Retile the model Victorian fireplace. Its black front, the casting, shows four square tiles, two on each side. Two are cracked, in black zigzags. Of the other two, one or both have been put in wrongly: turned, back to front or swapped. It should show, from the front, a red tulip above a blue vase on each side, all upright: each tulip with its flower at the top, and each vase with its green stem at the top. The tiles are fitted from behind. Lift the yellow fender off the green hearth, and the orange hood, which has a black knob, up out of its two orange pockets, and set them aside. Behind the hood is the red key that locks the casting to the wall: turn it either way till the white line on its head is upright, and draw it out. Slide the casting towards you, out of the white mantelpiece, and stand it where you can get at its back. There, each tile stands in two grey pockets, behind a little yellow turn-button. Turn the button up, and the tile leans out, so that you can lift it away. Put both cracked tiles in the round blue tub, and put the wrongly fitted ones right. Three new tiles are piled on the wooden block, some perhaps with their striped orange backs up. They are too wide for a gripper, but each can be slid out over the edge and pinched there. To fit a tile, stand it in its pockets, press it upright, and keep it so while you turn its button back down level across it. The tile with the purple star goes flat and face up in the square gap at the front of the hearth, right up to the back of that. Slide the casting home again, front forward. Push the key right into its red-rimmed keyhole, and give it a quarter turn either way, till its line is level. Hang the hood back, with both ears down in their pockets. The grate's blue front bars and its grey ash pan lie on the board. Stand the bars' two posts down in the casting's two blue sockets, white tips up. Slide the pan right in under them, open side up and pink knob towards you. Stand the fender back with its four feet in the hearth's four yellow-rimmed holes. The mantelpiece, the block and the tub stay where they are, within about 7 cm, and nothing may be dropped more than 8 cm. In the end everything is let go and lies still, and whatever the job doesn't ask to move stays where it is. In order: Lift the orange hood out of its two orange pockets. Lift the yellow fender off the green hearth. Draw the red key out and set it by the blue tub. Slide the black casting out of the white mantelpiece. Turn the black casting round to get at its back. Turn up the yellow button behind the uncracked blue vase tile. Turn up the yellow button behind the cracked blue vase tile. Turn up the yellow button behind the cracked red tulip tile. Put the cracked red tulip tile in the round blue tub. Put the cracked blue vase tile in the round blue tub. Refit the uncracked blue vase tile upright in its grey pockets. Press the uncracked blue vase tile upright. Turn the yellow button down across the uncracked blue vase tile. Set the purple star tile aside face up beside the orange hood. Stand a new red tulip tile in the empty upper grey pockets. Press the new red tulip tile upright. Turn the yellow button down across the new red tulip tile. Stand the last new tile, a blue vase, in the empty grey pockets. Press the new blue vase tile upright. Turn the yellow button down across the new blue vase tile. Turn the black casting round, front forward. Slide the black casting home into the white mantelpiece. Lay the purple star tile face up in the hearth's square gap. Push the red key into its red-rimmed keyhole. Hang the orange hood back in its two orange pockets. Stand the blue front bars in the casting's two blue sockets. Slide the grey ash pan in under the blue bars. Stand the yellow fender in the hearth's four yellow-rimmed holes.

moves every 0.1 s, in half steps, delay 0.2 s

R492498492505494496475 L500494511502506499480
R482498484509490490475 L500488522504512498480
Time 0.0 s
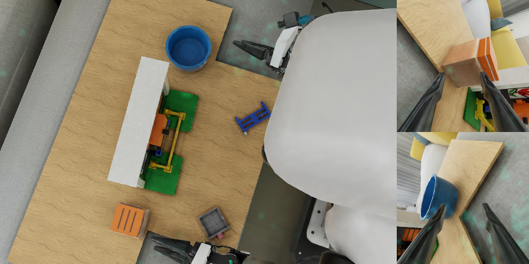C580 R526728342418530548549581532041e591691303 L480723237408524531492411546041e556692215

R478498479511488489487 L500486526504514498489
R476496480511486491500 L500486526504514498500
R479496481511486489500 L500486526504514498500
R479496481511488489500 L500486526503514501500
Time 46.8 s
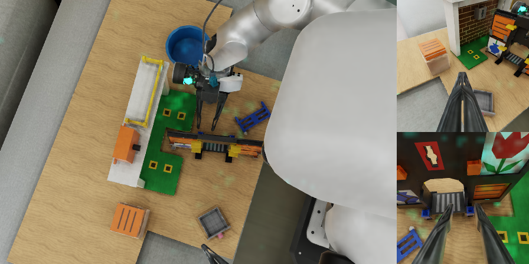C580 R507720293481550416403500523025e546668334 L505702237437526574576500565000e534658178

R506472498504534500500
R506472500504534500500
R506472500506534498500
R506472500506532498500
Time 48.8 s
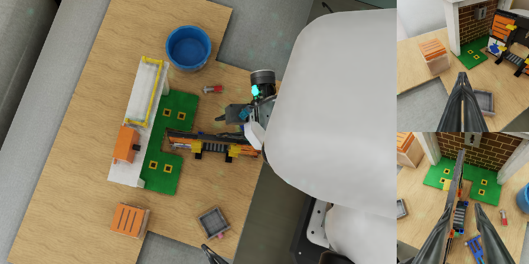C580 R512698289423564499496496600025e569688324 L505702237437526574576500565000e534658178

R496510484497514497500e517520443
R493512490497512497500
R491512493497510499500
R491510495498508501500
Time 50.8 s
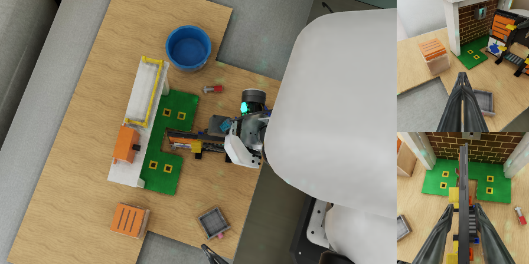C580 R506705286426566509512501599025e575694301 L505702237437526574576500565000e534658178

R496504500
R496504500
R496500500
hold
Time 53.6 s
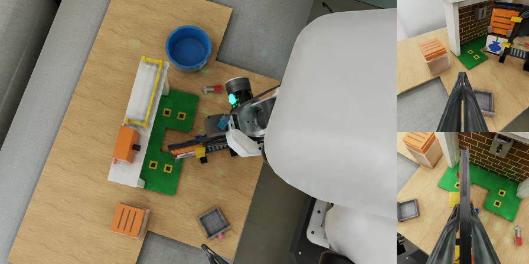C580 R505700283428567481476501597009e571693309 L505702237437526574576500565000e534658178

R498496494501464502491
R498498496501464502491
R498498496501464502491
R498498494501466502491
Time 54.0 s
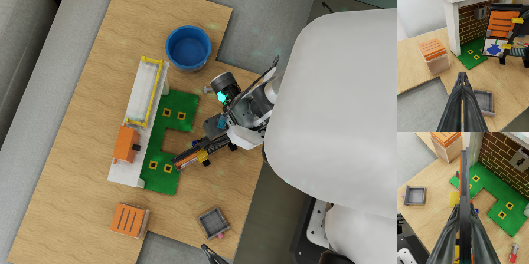C580 R505699281436567462449501586010e569691315 L505702237437526574576500565000e534658178

R500498494501466502491
R500498494500464500491
R498498494498464501491
R498498494499464503491
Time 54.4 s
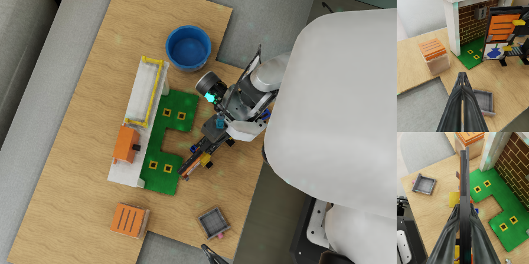C580 R505699280447567448430500572010e566689320 L505702237437526574576500565000e534658178

R500500496501464502491
R500504496501464502491
R498506494500464500491e468472527
R498506496500478500491e474474526
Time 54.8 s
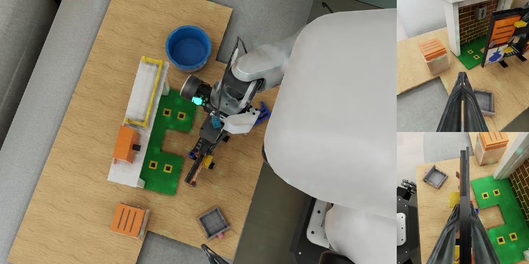C580 R506700278465566434412500547010e560686323 L505702237437526574576500565000e534658178

R497508503503492501491
R500510500500494500491
R500508500
R499506498501496502491e490482517
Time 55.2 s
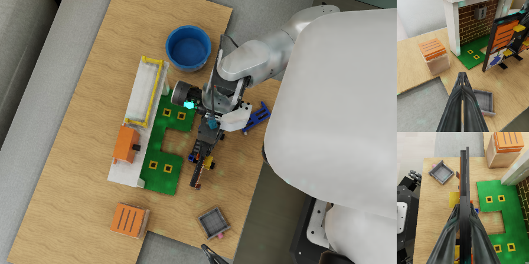C580 R505701278475567430406501534009e556682327 L505702237437526574576500565000e534658178

R499506498500494500491e487478521
R499504503
R500504500500496500491
R500504500
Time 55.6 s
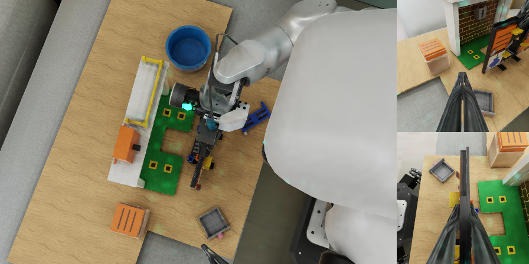C580 R505703278477567429405500531009e554680329 L505702237437526574576500565000e534658178

R500504500499498503491e491482515
R499504498498496501491e487478516
R499506503
R500504500500496500491
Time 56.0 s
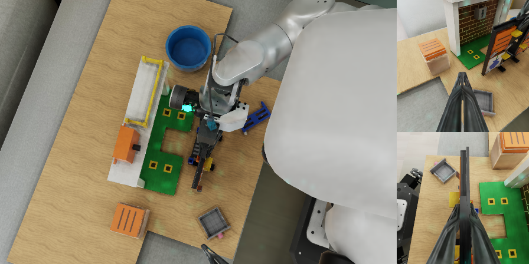C580 R505704277479566428404500528009e553679330 L505702237437526574576500565000e534658178

R500506500
R499506498500496500491e489484509
R501504497e487480510
hold
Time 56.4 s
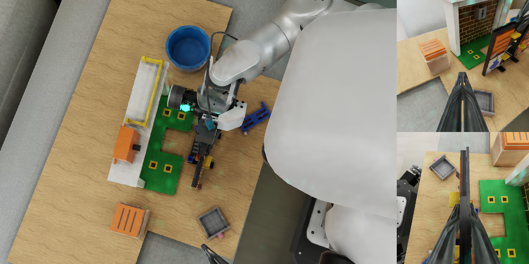C580 R505705277481566428403501526009e552677331 L505702237437526574576500565000e534658178

hold
hold
hold
R498502501501500502517 L502506510500502500500
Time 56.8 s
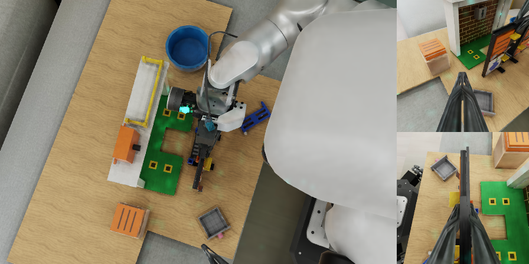C580 R505705277482566427403501525009e551675332 L505702237437526574576500565000e534659178

R498502501501500502517 L503512518500504500500
R500500500500500500513 L503516523500506500500
Re492484508 L503516523
R503492507e494476518 L501516523502504499500
R505482517 L501516523502506499500
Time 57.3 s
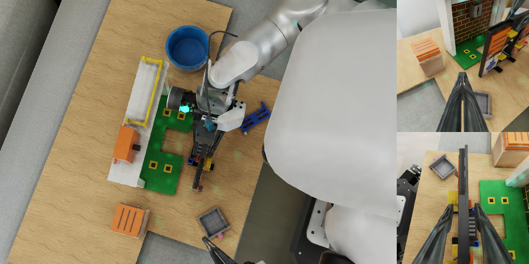C580 R505706278481567428403500525025e551674332 L505704241440526575578500563000e535663179

R506480519 L504516524501506502500
R505480517 L503516523500506500500
R510480513 L503516523
R515480509498500501500 L503516523500504500500
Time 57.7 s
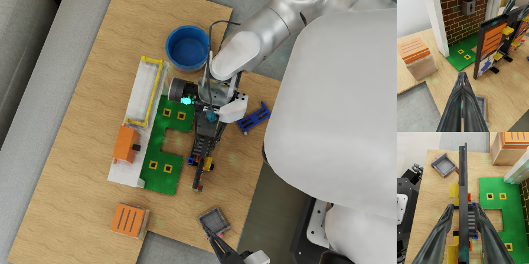C580 R506703281481567428403500526025e551671336 L506708246442526578580500560000e536668181

R519482503496504502500e510480519 L504516524500506500500
R523484497496504502500e512482519 L504516524500506500500
R526484494497504503500 L504516524500506500500
R524484494496504502500 L503516523
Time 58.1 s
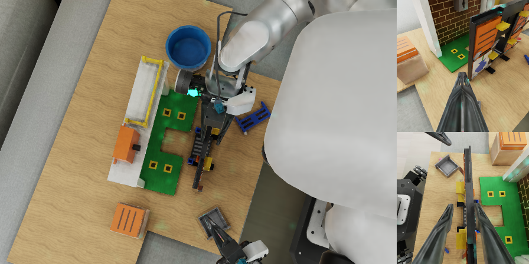C580 R509699283479566427404500528025e554668340 L506711251445526580582500557000e536673184

R525494498493508503500 L503516523502506499500
R525502502490514507500 L504516524502506499500
R524512505490516507500 L502516525500506500500
R520516507490518507500 L504516524
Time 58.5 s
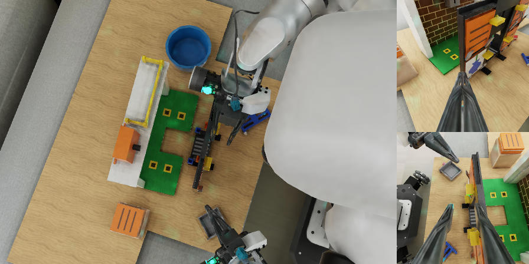C580 R513697282472562427406498533025e558667342 L507714255448526582584499554000e536677188

R518518507487518505500 L504516524500506500500
R517520508487518505500 L504516524500506500500
R515522509489518505500 L503516523500506500500
R515524509489516505500 L504516524
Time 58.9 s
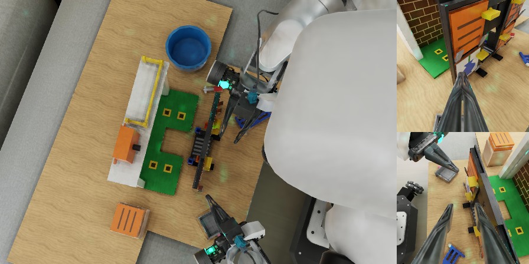C580 R517700284459554427412496547025e566669344 L507717260451526583586500551000e536681192

R513524510489516505500 L504516524500506500500
R511526511489516505500 L504516524500506500500
R511524511490516507500 L504514524500506500500
R511524511491516504500 L504514524502506499500
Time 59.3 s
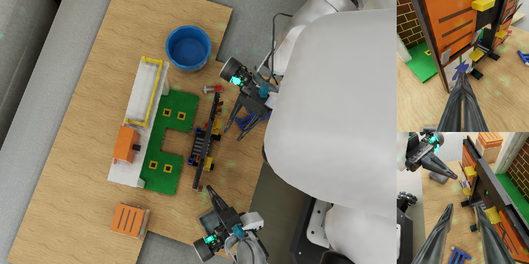C580 R519704287447546429418496558025e572671344 L508721265454526585588500547000e536684196

R511526511491516504500 L502514525500506500500
R508526509491516504500 L502514525
R508526508491514504500 L497508523
R506524508490514507500 L494504522
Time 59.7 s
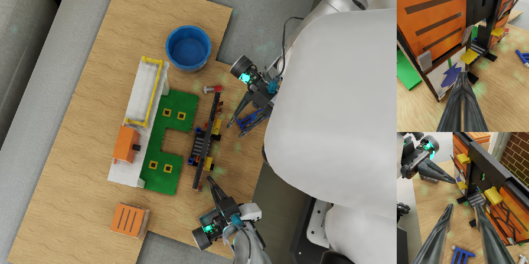C580 R520709289436538433427496568025e576673343 L508724270457526587590500544000e535687200

R501526508491514504500 L497496512
R501526508493512503500 L500490504
R502514504494506502500 L501494502
R499514503496504502500 L500494500
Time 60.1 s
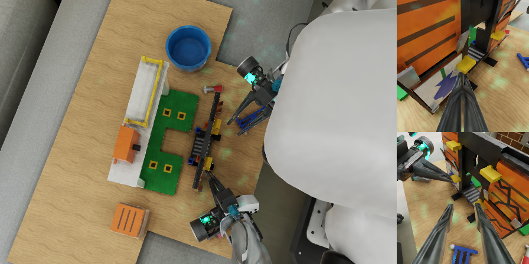C580 R520714292428531438434498575025e577676340 L507724273458526587590499544000e534688203

R495516504496506502500 L500492500
R497514503496504502500 L500492500
R494512502496504502500 L500492500
R493512503 L498492501
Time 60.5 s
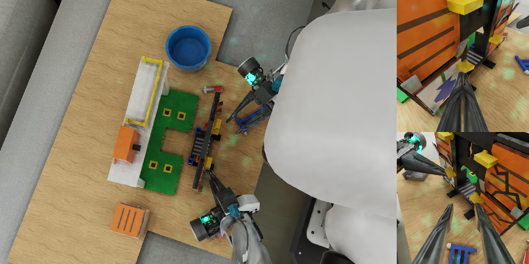C580 R520717293425529440437498578025e577678339 L508723273458526587590500543000e534687202

R494512502 L498492501
R494510502498502501500 L500494500
R494506500 L500496500
R494506500496502502500 L499496503
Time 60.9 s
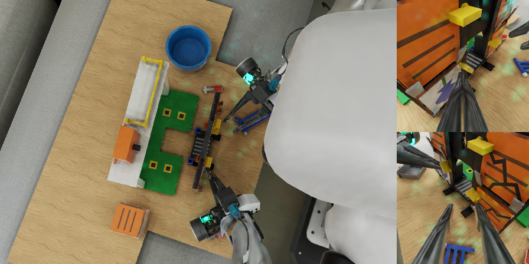C580 R519720294424528442439499579025e577679337 L508721273458526587590500543000e534687202

R494506500 L499496503
R494506500 L501496502
R494504500 L499496503
R496504500 L499496503
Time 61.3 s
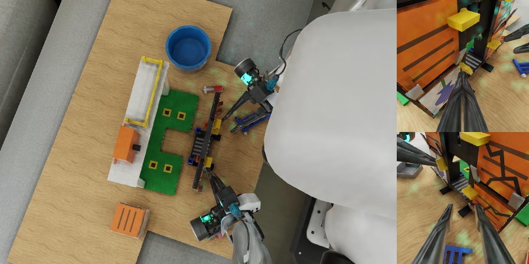C580 R518722295423527442440499580025e576680336 L508720274458526587590499544000e534687201

R497502499
R496502500498502501500 L499498503
R496502500 L499498503
R496502502 L500498504
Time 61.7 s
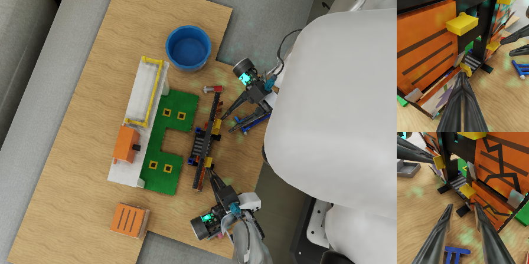C580 R517723295423527442440499580025e575681336 L508720274458526587590499544000e534687201

R496504502 L502498504
R496504500 L502498504
R496502500 L502498504
R497502499496502502500 L502498506
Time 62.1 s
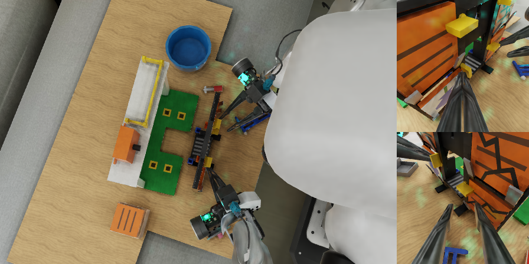C580 R516724296422527443441499580025e575682335 L508720274458526587590500544000e534687202

R497502499 L502498506
R497504499 L502500504
R497504499 L502500504
hold
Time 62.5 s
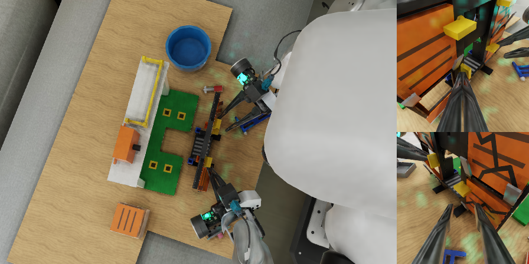C580 R516725296422526443441499581025e574682334 L508720275458526587590500544000e534687202

hold
hold
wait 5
R500500500500500500474 L503496492500502500514
R500500500500500500474 L508494483500502500512
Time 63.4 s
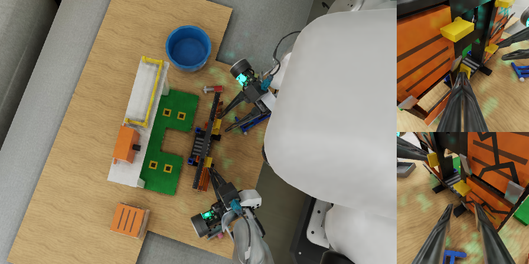C580 R515725296422525443441500581025e574682334 L508720275458526587590500544000e534687202

R500500500500500500488 L510494476498502501508
L510494476497504503500
R495500498 L505494476486514508500
R491502493 L503496477479522511500
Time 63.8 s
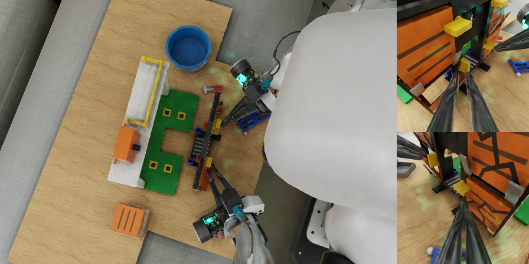C580 R515725296422525443441500581000e574683334 L509718272459526587591501542011e533685199

R488502492 L498496479476526515500
R488502492 L499498481476526515500
R493492494 L495496483476526515500
R499482498 L495498483475526513500
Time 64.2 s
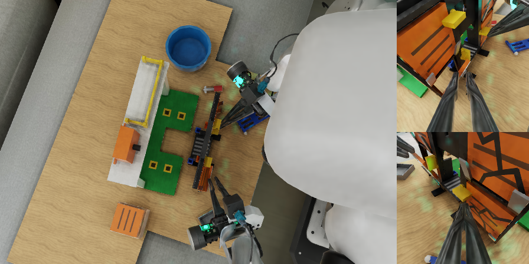C580 R513725294422525443441500581000e573683333 L510718268470537588595514526011e530681194

R501486502 L496498491486516508500
R500490500 L494500492488514507500
R499486498 L495504489482520510500
R499486498 L494502492484516509500
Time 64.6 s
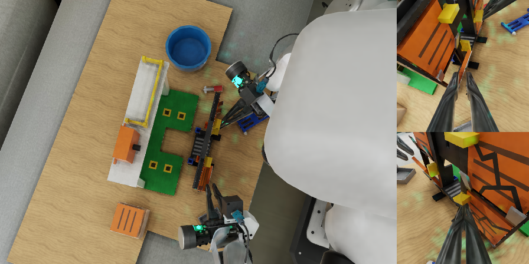C580 R513723294422525443441500581000e573682334 L509718265480548586597524509011e526677192

R498492494 L494502492486514508500
R496494491 L494502492486516508500
R497494488 L494502492486516508500
R499496492 L495502493490510507500
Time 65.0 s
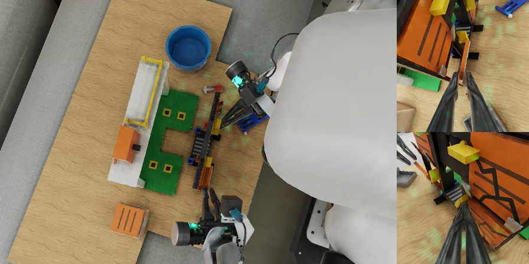C580 R513721293422525443441500581000e573682334 L508719263487556582595531494011e523674192

R500498496 L497504497492508506500
L497506499491510504500
L496506502493508503500
L496506502493508505500
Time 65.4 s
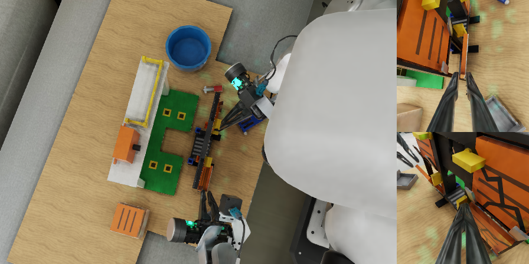C580 R512720292421525443442500581000e573682334 L507720262490561578593534485011e521673192

L498506501493508503500
hold
L499502503
L499504503
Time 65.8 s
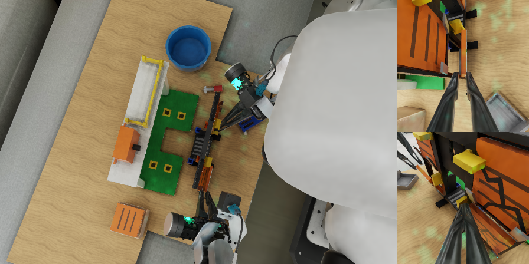C580 R512720292422525443442500581000e573682334 L506721262493566575591536477011e520674194

L502504504
L502504504
L500504504
L500504504
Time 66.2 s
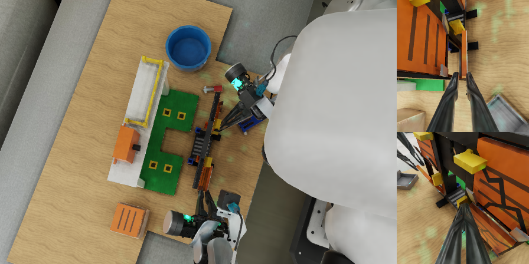C580 R512720292422525443441500581000e573682334 L506721263493566575591536477011e520674194

L502504504
L502504504
L500504504
L500504504
